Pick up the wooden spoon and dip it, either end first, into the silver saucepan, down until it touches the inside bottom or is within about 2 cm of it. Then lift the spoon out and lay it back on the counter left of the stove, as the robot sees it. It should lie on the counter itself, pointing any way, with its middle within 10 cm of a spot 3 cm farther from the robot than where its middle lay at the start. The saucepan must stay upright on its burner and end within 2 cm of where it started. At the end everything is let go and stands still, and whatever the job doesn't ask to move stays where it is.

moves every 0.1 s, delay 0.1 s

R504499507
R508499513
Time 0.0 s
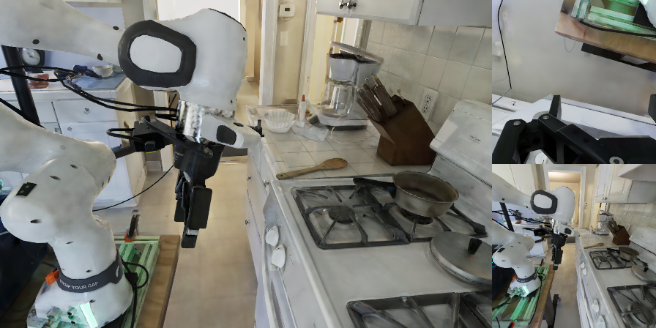C529 R473590349479594472467521592083e369513376

R516498526501500499500
R524497537502500498500
R529496542503500497500
R531495544503500497500
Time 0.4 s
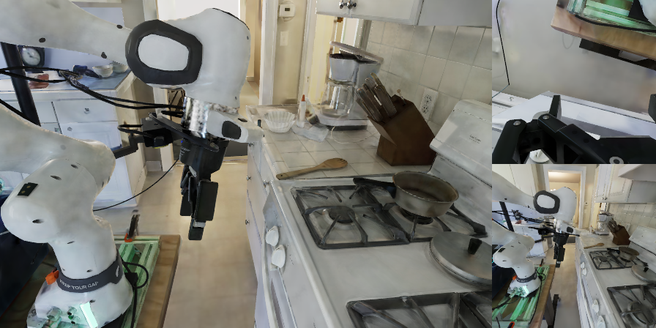C529 R476590355481594472466520592083e370512375

R532495545504500497500
R532495546504500497500
R526496535503501498500
R526496535503501498500
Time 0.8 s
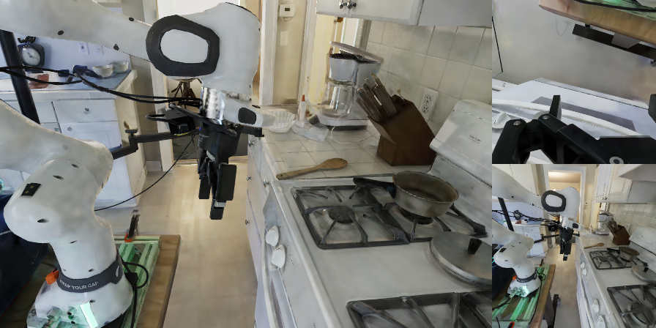C529 R483590367485595474465519592083e375508374

R527496538504501498500
R530496543505500497500
R524496535504500498500
R525497536504500497500
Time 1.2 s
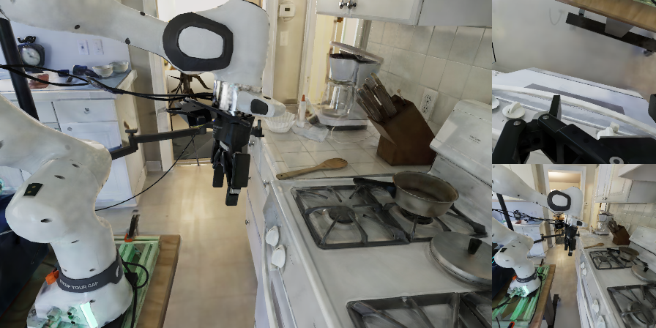C529 R490589376487597477464517592083e381506374

R527497539504500497500
R530497544505500496500
R524497536504501497500
R525498538505500497500
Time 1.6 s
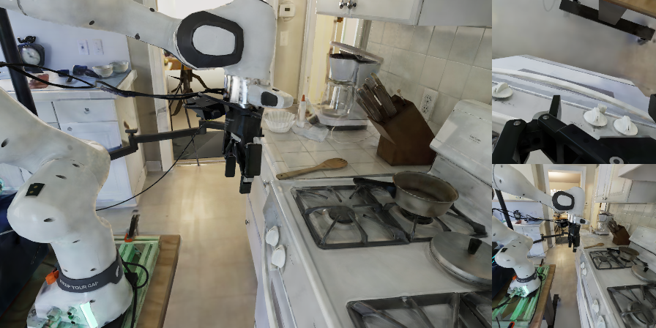C529 R496589386491598480463515592083e386503374

R526498540505500496500
R529498545506500495500
R523498536505500496500
R524498537505500496500
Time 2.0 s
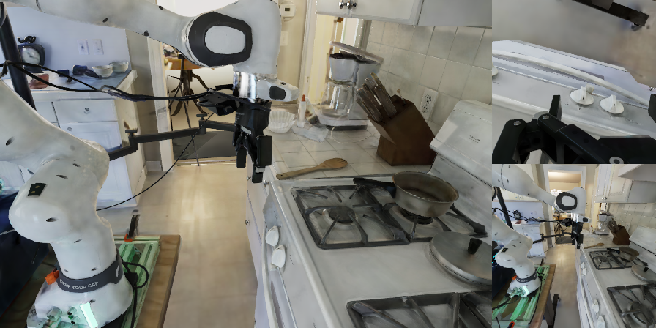C529 R502589396496599484462513592083e391502374

R526499539506500496500
R529499545507500495500
R523499537506500497500
R523500538506500497500
